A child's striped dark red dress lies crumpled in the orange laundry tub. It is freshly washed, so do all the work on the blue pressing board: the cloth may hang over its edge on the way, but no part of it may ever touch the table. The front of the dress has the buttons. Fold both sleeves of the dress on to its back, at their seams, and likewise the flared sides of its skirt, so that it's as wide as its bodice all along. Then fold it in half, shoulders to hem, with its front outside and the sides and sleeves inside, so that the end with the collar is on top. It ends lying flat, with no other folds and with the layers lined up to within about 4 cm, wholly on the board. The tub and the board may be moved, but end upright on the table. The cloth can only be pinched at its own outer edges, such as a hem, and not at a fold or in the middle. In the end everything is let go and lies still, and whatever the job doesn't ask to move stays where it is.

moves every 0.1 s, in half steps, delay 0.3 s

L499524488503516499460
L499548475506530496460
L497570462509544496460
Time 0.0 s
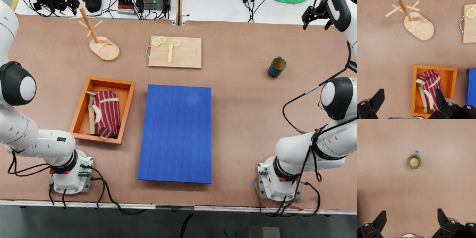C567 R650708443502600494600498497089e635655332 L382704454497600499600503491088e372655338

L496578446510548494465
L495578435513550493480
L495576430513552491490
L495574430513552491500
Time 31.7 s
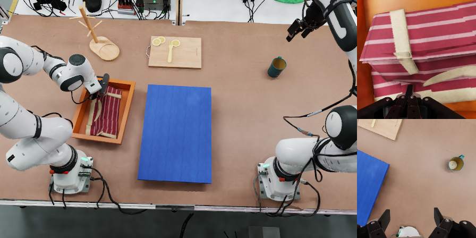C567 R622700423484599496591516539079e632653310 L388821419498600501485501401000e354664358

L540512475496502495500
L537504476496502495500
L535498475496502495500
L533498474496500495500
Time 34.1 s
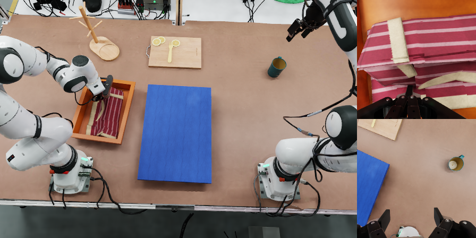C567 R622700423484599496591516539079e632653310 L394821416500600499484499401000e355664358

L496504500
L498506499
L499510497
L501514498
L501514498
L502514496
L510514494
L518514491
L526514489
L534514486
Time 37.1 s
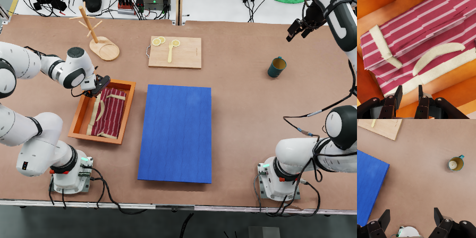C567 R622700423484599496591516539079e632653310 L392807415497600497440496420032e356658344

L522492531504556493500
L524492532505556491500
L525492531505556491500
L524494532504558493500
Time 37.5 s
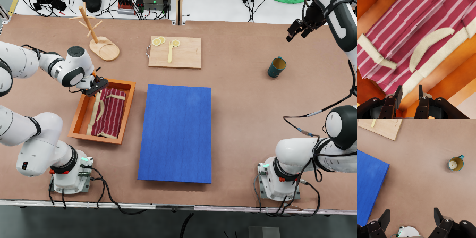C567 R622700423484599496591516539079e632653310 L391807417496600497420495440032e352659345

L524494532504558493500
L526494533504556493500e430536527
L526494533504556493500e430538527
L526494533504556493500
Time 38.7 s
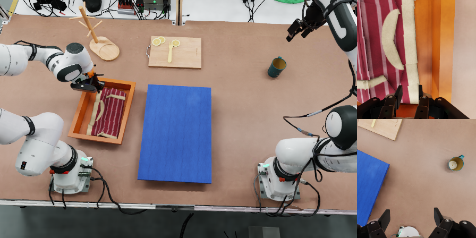C567 R622700423484599496591516539079e632653310 L391807420497600497402498521032e335666349

L522496527506504496500
L522496527506504496500
L520496523506502496500
L516496517
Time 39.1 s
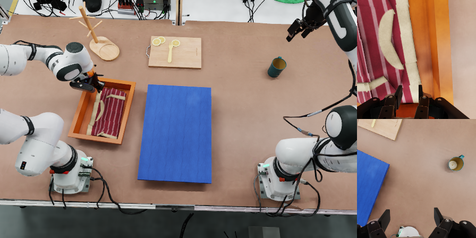C567 R622700423484599496591516539079e632653310 L391807421498600497403498525032e333668350

L509498509
hold
hold
hold
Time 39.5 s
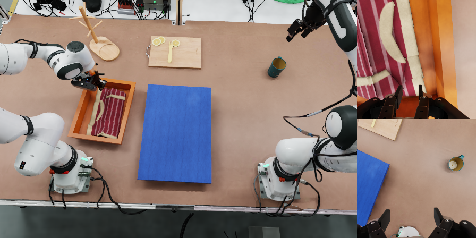C567 R622700423484599496591516539079e632653310 L394807424499600499403500526032e332669352

hold
hold
hold
hold
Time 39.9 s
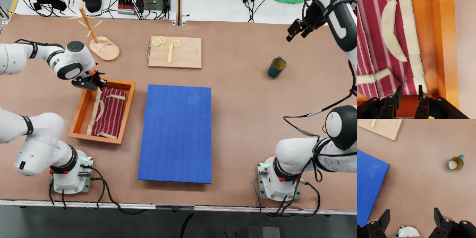C567 R622700423484599496591516539079e632653310 L394807424500600499403500525032e331670352

hold
L487508498503496517467
L478514495505492530467
L471522496508490542469
L463522502512490551484
L458518508513490554500
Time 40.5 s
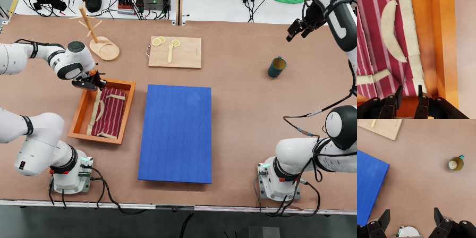C567 R622700423484599496591516539079e632653310 L393809423494600499403495522008e335669354

L455514513514492552500
L456514516514494543500
L457520514511496532500
L463526510507496522500
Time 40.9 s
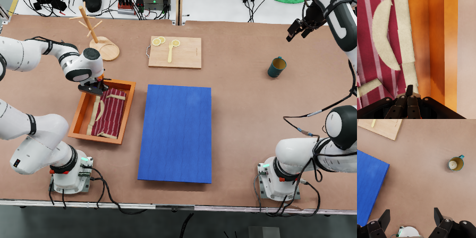C567 R622700423484599496591516539079e632653310 L390813421473596502405473517000e344668359

L467530508503498513500
L479530505502498505500
L489530504
L496528503
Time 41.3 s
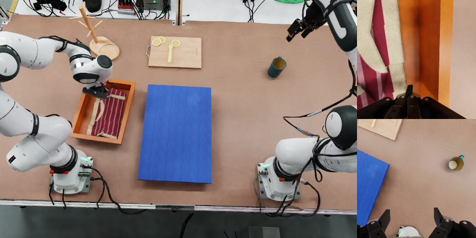C567 R622700423484599496591516539079e632653310 L384816423458591507411458514000e350668364

L501526503e477528527
L503518504e480522521
L505514503
L515510501496498487500
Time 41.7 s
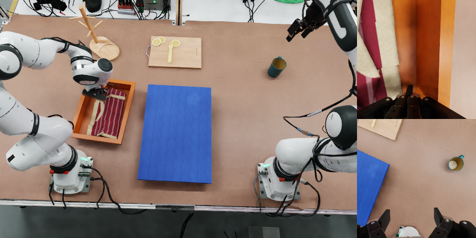C567 R622700423484599496591516539079e632653310 L383820423457590507411456514000e350671367

L522506500495500475500
L530506498493500465500
L533504492492500458500
L539504486490500454500
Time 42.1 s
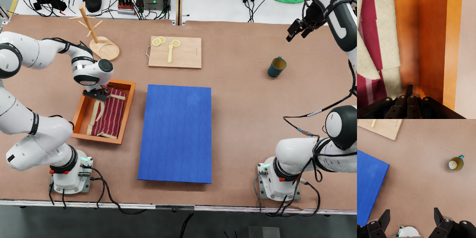C567 R622700423484599496591516539079e632653310 L384821423459591507410458513000e347672368

L546504481489500452500
L552504477487500451500
L560504474486500448500e415534481
L553504475487500460500e429532489
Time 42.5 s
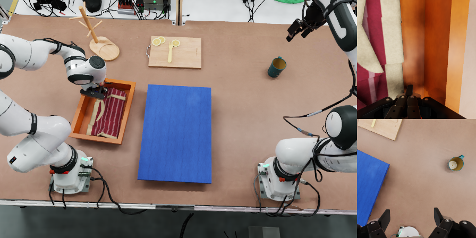C567 R622700423484599496591516539079e632653310 L386821424476597506404476514000e341673365

L544504475489500470500
L538488479490500475500
L535474480492502476500
L534460486493502478528
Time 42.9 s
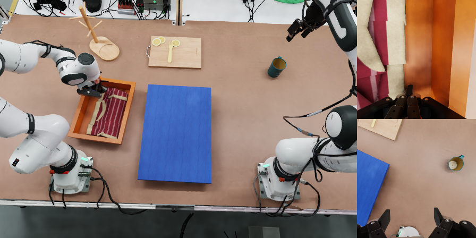C567 R622700423484599496591516539079e632653310 L388822424488599504402488514000e334674362

L525452495494502481528
L525448504496502487526
L525448508496502491514
L519462503495502493500
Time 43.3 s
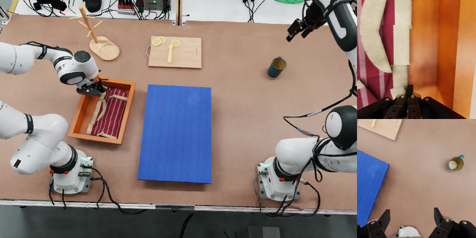C567 R622700423484599496591516539079e632653310 L392817424496600502401496514019e331675360

L512474499496502495500
L505486496496502495500
L501490494495500497500
L499492493495500497500
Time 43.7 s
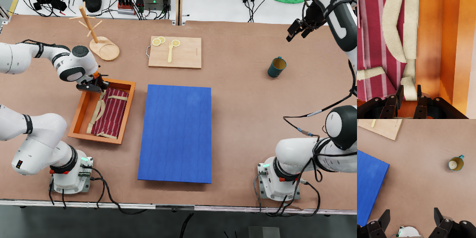C567 R622700423484599496591516539079e632653310 L395813426498600502401497515027e330674358

L499490493495500497500
L500492496
L497492496
L496496498
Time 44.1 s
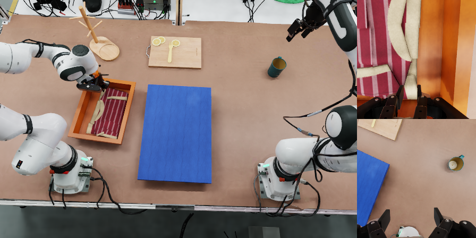C567 R622700423484599496591516539079e632653310 L395812425498600501401498514027e330674358

Le497500496
hold
hold
hold
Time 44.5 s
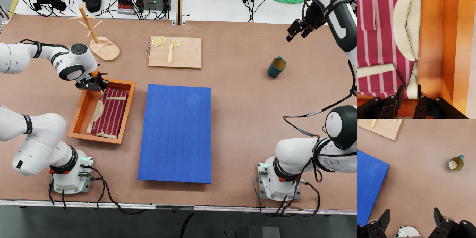C567 R622700423484599496591516539079e632653310 L395812425499600499401500515027e330674357

hold
hold
hold
hold
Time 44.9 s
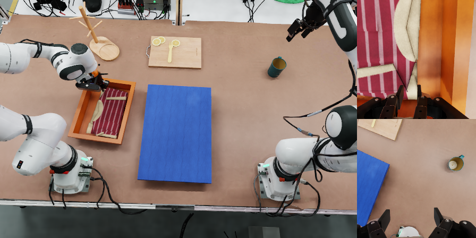C567 R622700423484599496591516539079e632653310 L395811425499600499401499515027e330674357

hold
hold
hold
hold
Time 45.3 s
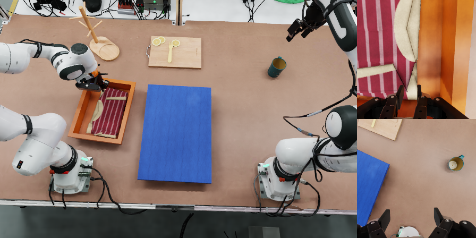C567 R622700423484599496591516539079e632653310 L395811425499600499401499515027e330674357

hold
hold
hold
hold
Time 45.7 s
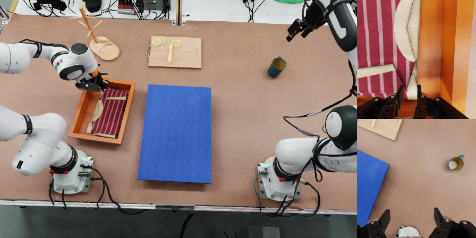C567 R622700423484599496591516539079e632653310 L395811425499600499401499515027e330674357

hold
hold
hold
hold
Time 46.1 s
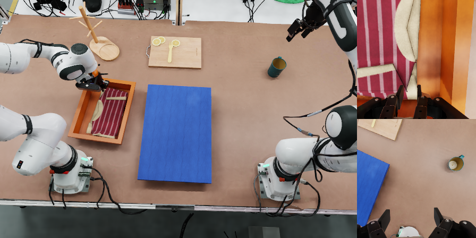C567 R622700423484599496591516539079e632653310 L395811425499600500401499515027e330674357

hold
hold
hold
hold
hold
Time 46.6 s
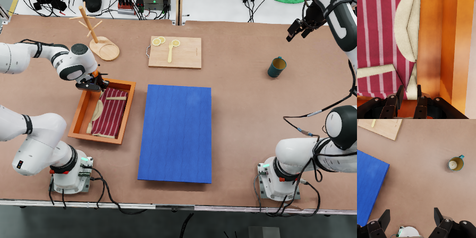C567 R622700423484599496591516539079e632653310 L395812425498600500401499515027e330674357

hold
hold
hold
hold
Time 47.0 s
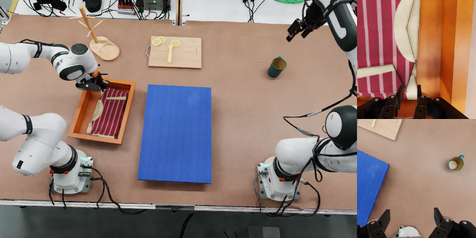C567 R622700423484599496591516539079e632653310 L395812425498600500401499515027e330674357

hold
hold
hold
hold
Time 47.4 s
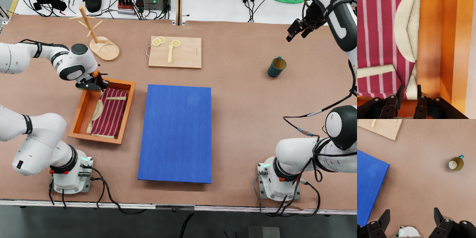C567 R622700423484599496591516539079e632653310 L395812425498600500401499515027e330674357

L497506510503498499495
L494512520505494503495
L494520526507492504500
L495524531507490504500
L500528531505492503500
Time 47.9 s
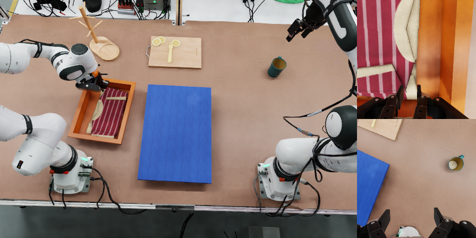C567 R622700423484599496591516539079e632653310 L394812425497600501401497513022e330674358

L502528532506494501500
L504520527
L506518523
L506518519
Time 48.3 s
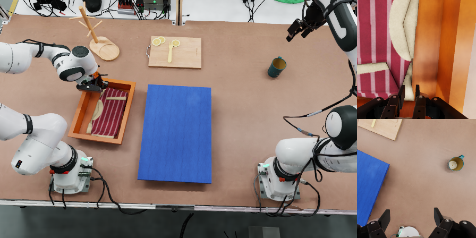C567 R622700423484599496591516539079e632653310 L392816427495600503401495509022e331675360

L506518519
L508518520
L511518519
L512520520
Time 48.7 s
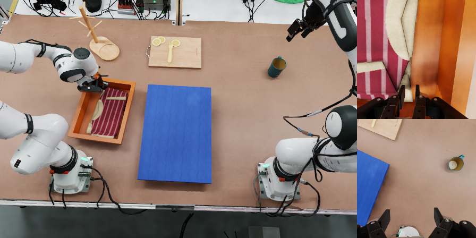C567 R622700423484599496591516539079e632653310 L392818427494600504401494509022e332675362

L512520520
L512516520
L511512519
L505510516
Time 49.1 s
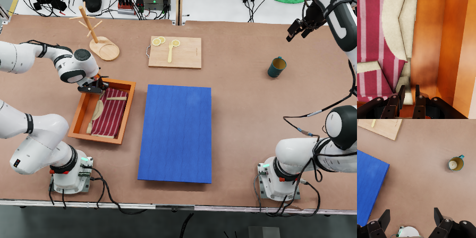C567 R622700423484599496591516539079e632653310 L392820428495600504401494509022e332676363

L505510516
L505510516
L505508516
L505508516
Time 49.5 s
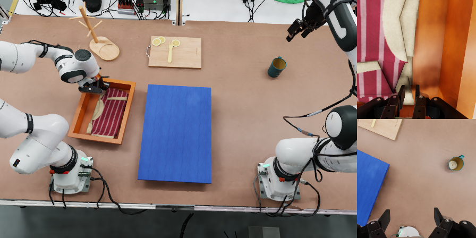C567 R622700423484599496591516539079e632653310 L393820428495600504401494509022e332677363

L506504514
L506504514
L506504514
L506504514
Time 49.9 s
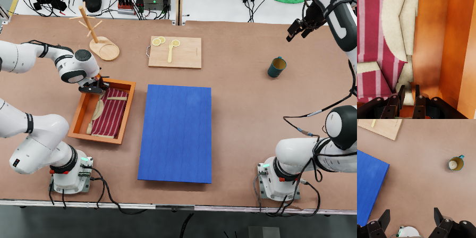C567 R622700423484599496591516539079e632653310 L392821428495600504401494509022e332677364

L504504513
L504504513
L504504513
L504504513
L504504513
L504504513
L506502510499494497500
L507502508497490496500
L509500505496486494500
L511498501495482493500
L511498501495486493500
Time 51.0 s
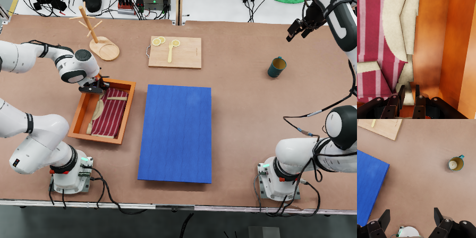C567 R622700423484599496591516539079e632653310 L393821428495600504400495507022e332677364

L511498501495490493500
L512502504495494493500
L512506504495494493500
L512506504495494493500
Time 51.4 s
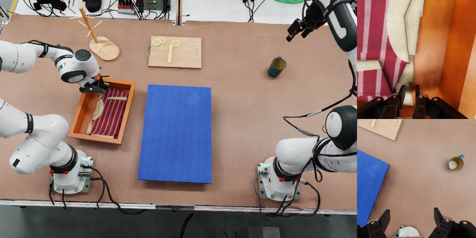C567 R622700423484599496591516539079e632653310 L393821428495600504400495502022e332677364

L512506504495494493500
L512506504495496493477
L512506504495496493477
L510506503494496495478
L505506503496496495486
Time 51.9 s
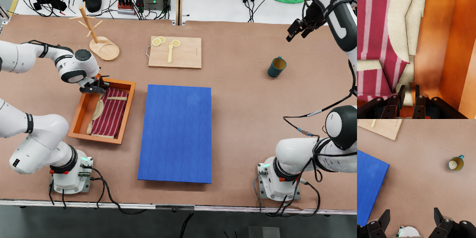C567 R622700423484599496591516539079e632653310 L393821428496600504400496502017e331677364

L506506501496498495486
L506506501495498497486
L506506501495498497490
L506506501495498497490
